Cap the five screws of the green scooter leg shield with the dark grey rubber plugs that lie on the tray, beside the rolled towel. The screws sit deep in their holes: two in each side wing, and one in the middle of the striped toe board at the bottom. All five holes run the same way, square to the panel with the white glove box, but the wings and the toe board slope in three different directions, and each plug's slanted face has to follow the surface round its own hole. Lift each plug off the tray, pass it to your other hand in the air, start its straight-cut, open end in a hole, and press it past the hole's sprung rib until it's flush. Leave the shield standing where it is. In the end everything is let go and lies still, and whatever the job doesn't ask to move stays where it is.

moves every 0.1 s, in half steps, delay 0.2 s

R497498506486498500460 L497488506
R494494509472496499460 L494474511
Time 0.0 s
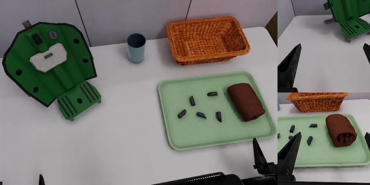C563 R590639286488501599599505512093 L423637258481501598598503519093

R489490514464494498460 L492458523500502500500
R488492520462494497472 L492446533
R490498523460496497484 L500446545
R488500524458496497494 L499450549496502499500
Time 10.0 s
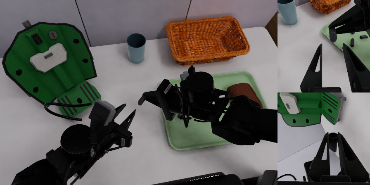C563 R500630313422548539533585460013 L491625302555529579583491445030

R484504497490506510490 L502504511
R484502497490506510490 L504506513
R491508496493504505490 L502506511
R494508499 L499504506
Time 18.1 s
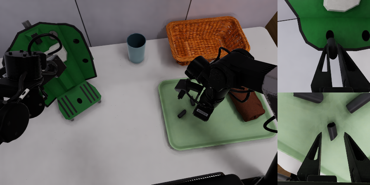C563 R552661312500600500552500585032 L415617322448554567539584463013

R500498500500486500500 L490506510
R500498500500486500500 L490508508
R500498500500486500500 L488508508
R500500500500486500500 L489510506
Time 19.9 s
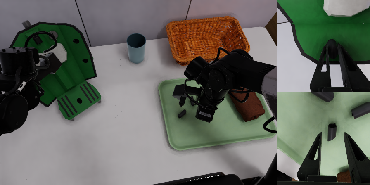C563 R552661312500600500533500595032 L410621327448554566539584462015

R502524500498500498492 L515486484
R502518500498500498492 L517484485
R502512500498500500478 L512484490502500498495
R502506498500500500482 L507488495502500498495
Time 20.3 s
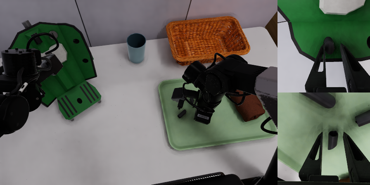C563 R552666312500600500532500595027 L411621325448555565539583461023

R502502500500500500491 L499496504502500500480
R502502500500500500495 L494502509502500500482
R500498500500500500495 L492506511502500500493
R500494500500502500495 L490508510
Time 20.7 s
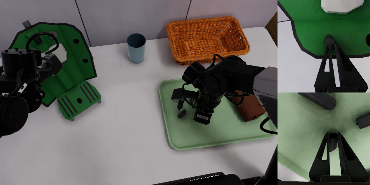C563 R552667312500600500532500595013 L412620325448555566539584462004

R500484500 L492512509
R500478500 L492510509
R500476502 L491510504
R500478502 L491510503
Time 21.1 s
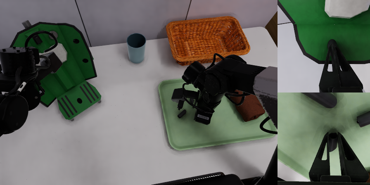C563 R552666312501600499532501595013 L411620327449554567539584463000

R500478502 L491510503
R498480502 L491510503
R498480502 L491510503
R500482502 L492508501
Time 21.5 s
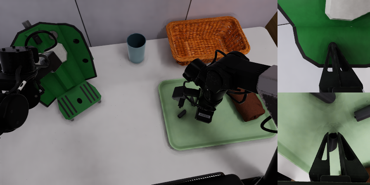C563 R553663312501600499532501595013 L410621328449554567539584463000

R500488502 L494506499
R500492500 L494504497
R498494500 L494504497
R498494500 L494504497
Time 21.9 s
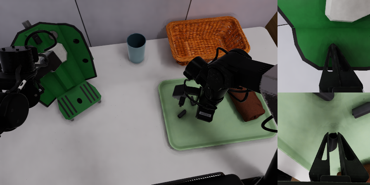C563 R552661312501600499532501595013 L410622329449554567539584463000

R500496500 L494504497
R500496500 L494504497
L496504497
L496504497
L496504497
L496504497
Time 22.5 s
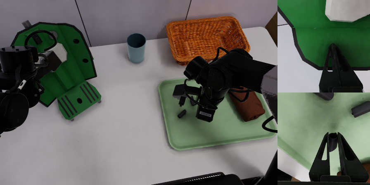C563 R552661312500600500532500595013 L410622329449554567539584463000

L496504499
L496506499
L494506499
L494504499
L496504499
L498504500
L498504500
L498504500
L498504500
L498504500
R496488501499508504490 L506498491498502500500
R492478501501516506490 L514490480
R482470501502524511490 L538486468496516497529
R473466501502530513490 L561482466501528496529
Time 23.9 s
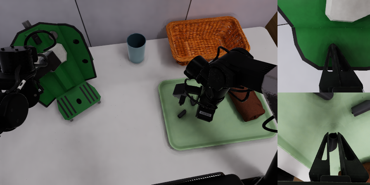C563 R552659312500600499536501593013 L410622328449554567539584462000

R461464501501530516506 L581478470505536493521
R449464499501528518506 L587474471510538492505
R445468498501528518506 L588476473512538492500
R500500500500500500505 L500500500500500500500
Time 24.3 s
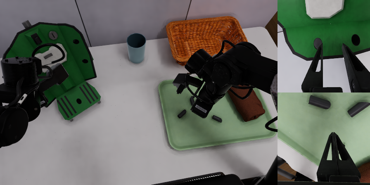C563 R548654312492600501553504585000 L416623322457558569535582454028

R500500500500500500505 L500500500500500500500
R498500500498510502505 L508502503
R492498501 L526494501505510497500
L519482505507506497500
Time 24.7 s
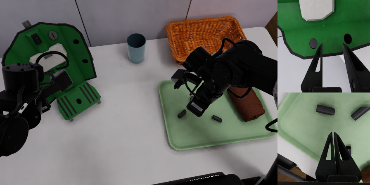C563 R543651312487599502562507578003 L420624319462559572532581450029

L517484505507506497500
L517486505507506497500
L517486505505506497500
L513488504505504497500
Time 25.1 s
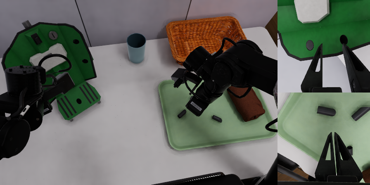C563 R543651312486599502563507578003 L421624319463559572531581450029

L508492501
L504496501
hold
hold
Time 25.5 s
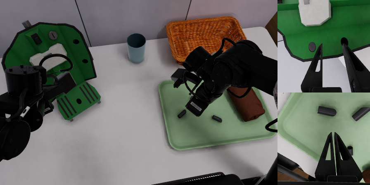C563 R542651312486599502563507578003 L423623319465558574531581451029

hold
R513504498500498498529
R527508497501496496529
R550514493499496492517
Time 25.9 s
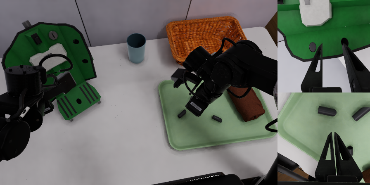C563 R542651312486599502562507578009 L423623320465558574531582451029

R566514494500496490500
R566512494500496490500
R560510493500496490500
R552508495499496492500
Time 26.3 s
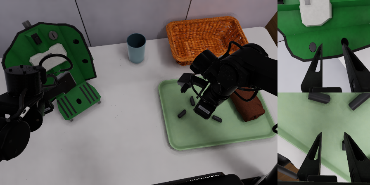C563 R551654310491600500559505581031 L423623320465558574531582451029

R546508494499496494500
R537510496501496494500
R531510495501496496500
R525508496501496496500
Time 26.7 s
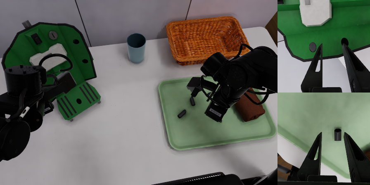C563 R560655309496600499555503583031 L423623320465558574531582451029

R525508498501496496500
R518510499501496496500
R518510499501496496500
R514512499500494498500
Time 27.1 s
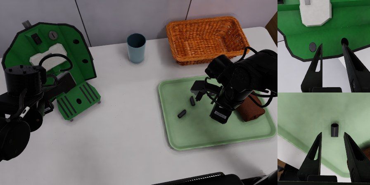C563 R563657309498600500552502586031 L423623320465558574531582451029

R514512500500496498500
R510514500499496496500
R508514499499494496500
R506510499
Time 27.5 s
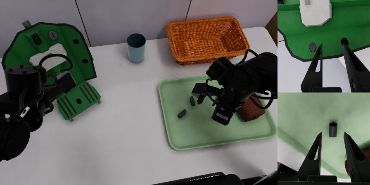C563 R565659309499600500548501588031 L423623320465558574531582451029

R506506499
R504504499
R504504499
R504504501
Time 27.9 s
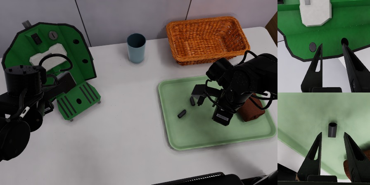C563 R566660309500600500546500589031 L423623320465558574531582451029

R504502501
R504502501
hold
hold
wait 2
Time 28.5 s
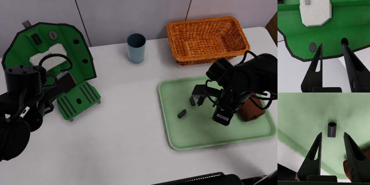C563 R566661309500600499546500589031 L423623320466558574531582451029

R500514500
R498526502
R498532500
R500530500
R500522498500500500493
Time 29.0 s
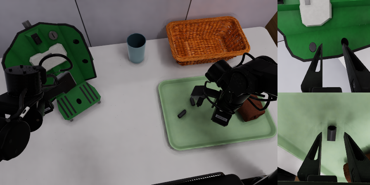C563 R566663309500600500546500589031 L423623320466558574531582451029

R500516498500500500493
R500508500500500500478
R500504500500500500481
R500502500500500500491
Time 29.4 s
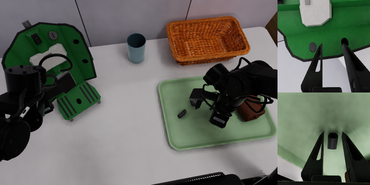C563 R566667309500600500546500589021 L423623320466558574531582451029

R500500500500500500495
R500496500500500500495
R500492500500500500495
R500480502
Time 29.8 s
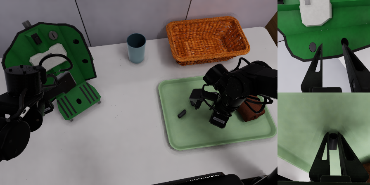C563 R566668309500600500546500589013 L423623320466558574531582451029

R500470502
R497464504
R497460504
R497472504
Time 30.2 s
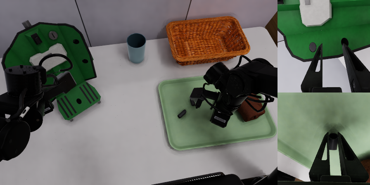C563 R566666308501600498546501589013 L423623320466558574531582451029

R498484502
R498492500
R498494500
R498494502
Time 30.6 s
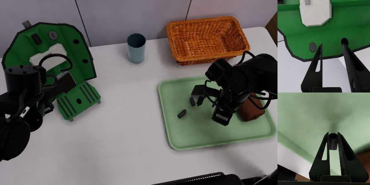C563 R566662309501600499546501589013 L423623320466558574531582451029

R498494502
R498496500
hold
hold
hold
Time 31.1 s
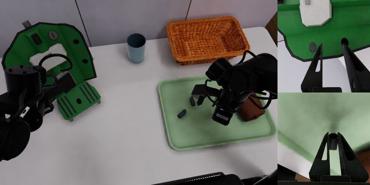C563 R566661309501600499546500589013 L423623320466558574531582451029

hold
R494486501501508504490 L515500497501504496500
R488474500502518511490 L528502493503508492500
R465460504507526518490 L549502486506516487500
R449456503508530522490 L560502480507520485500
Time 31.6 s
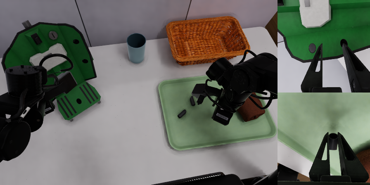C563 R566660309500600499548501588013 L424623320466558574531581451029

R432458504508530526490 L567500477509522483500
R430462504506530525490 L569500476509522483500
R428466505505528527490 L570500474509522483500
R428470505503528527490 L571500476509522483500
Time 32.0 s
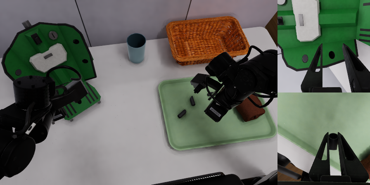C563 R555652309486599504568507573013 L436624317484557581534580451029

R428472505503528527490 L569500476507522481500
R426472505501528529490 L570502474507522481500
R426472503499528528490 L570502474507522483500
R428474505499526528490 L572502474507524483500
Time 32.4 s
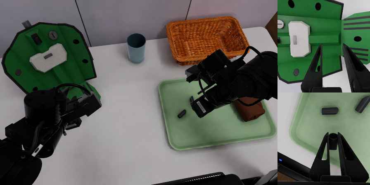C563 R541647309470595510580519556013 L450624313503553585537578450029

R426474503499526530490 L571502476507524483500
R426476503497526530490 L569504476507522483500
R427476499495524530490 L569506476505522483500
R427478501493524529490 L569506476505522483500
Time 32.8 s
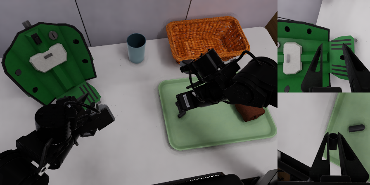C563 R529642311457589516585534540013 L462624309520548586538577448029

R433480500489524527490 L564506481505520485500
R437484501487522526490 L560510482504520487500
R443488500486524524490 L551512487502516488500
R451494499484524522490 L545514490500514490500
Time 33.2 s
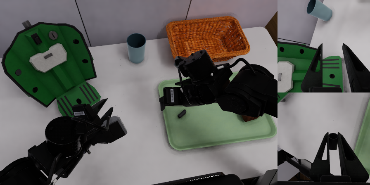C563 R513636311442578522581555519013 L477624305540538583541574446029

R462496499480524519490 L536512494499510492500
R469498503478526518490 L531512497499508492500
R473500501479526517490 L525510498497506493500
R478502500477524514490 L520510500497506493500
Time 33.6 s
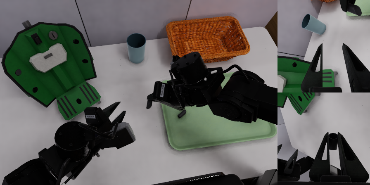C563 R504632311434571524572569496013 L485624303550533580542572444029

R480502498475524514490 L518508501499506494500
R482502501475526514490 L516510503499504496500
R484502499475524514490 L513512504497502495500
R486502500475524514490 L513512506497502495500
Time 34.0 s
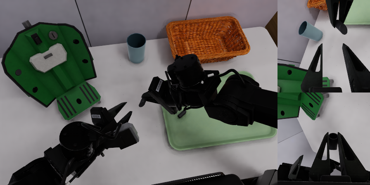C563 R501631311431568525562574474013 L489625303554531578543569442029

R486502501475524514490 L510512510
R486502501475524514490 L508512512
R490504500484514507490 L504508509
R496508499 L501504504
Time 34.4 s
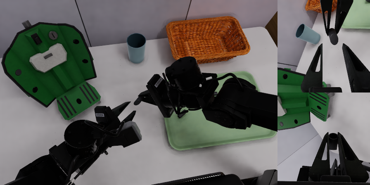C563 R497630312428564527545572447013 L491626304557530577544567441029

R498508500
R498506500
R498506500
R498508500
R500506502
R500504500
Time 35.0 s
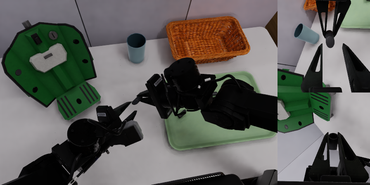C563 R497630311428564527541570442013 L492627305557531576544567440029

hold
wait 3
L503504507
L508508512498500498500
L510512514
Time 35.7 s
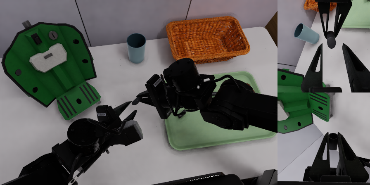C563 R497630311428564526542570442013 L492627305556531577544567440029

L508512512498498500500
L508510512
L510508512
L508508512
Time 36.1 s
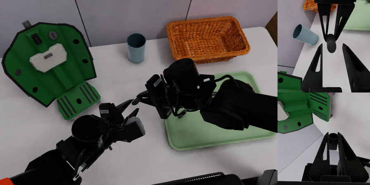C563 R497631311428564526542570442013 L494629307557531576545566440029

L508508510
L505506507498500500495
L502502502498500500495
L500502502500498500479
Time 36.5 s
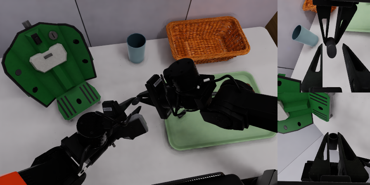C563 R497631311428564526542570442013 L495630309556531577546566440029

L500502500500500500482
L500502500500500500491
L500502500500500500494
L500502500500500500494
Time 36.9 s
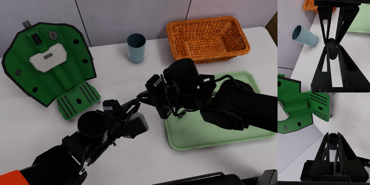C563 R497631311428564526542570442013 L495629310556530577546565440013

L500502500500500500494
R500500500500498500520
R500500502500498500520
R508504514500500500516 L492496488
R518510524498502498500 L482492476500498502490
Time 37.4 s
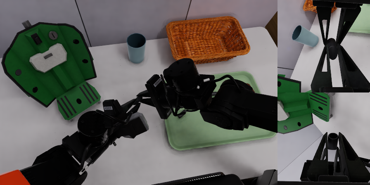C563 R497631311428564526542570442023 L495629310556530577546566440013

R540518536492506490500 L465486471499490508490
R558524537485508483500 L452480471496482511490
R567522536483510481500 L443478476496478513490
R567518532485510481500 L436474482497476516490
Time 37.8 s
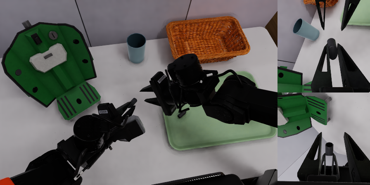C563 R502633315431568525544566439032 L490630307550535579546566441013

R570518527485512481500 L433476490497474516490
R571520525483512481500 L434480492495476515490
R571520523483512481500 L432484496495476515490
R571520523485512481500 L429486501495474515490
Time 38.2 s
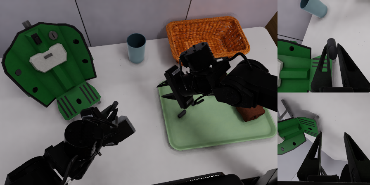C563 R515637320443579521547553429032 L477629304531544585548570447013

R573520521485512481500 L426488503495472515490
R573520521485512481500 L428490505495472517490
R573522521485512479500 L428492505493472517490
R571524521485514479500 L428492505493472517490
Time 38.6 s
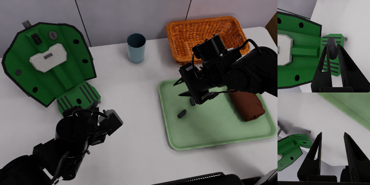C563 R529641324455588516547539421032 L464627305510550586548573452013

R572526519485514479500 L428494507493472517490
R572526519487514479500 L429496510493474517490
R572528517487514479500 L431500512493474517490
R572528517487512479500 L431502512493474519490
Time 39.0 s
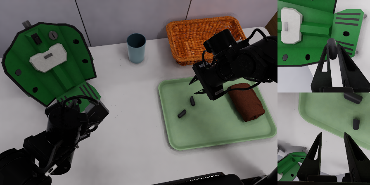C563 R543645327469594511544525414032 L450626306488553584548577458013

R570528517487514479500 L437504511491476519490
R566530516487514479500 L443506512491478517490
R555528512489514484500 L453506512494482513490
R547526510490516486500 L459508511494486513490
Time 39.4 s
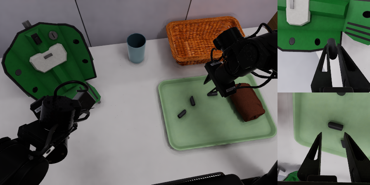C563 R556650330484598506539512409032 L437626308468554577546581463013

R537522507494516489500 L468506508494488511490
R531520506494516491500 L472506507494490509490
R526518503495516493500 L478506508494492509490
R522518504495516493500 L481506507494494509490
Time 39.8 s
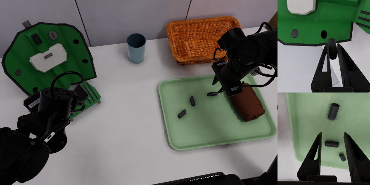C563 R564654332493600503530505405032 L430627310456554572544583464013

R518518501495516493500 L484506507495496507490
R514516502497516495500 L484504507495496507490
R510516502497516495500 L486504508495496505490
R510516502497516495500 L489506506495496505490
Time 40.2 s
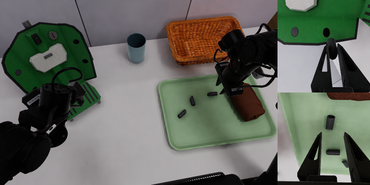C563 R568657332498600501520501402032 L427628311451554569541584464013

R506518501498510498500 L491508506497498506490
R504520501 L490508508
R504514501 L493504505
R504506501 L496504499
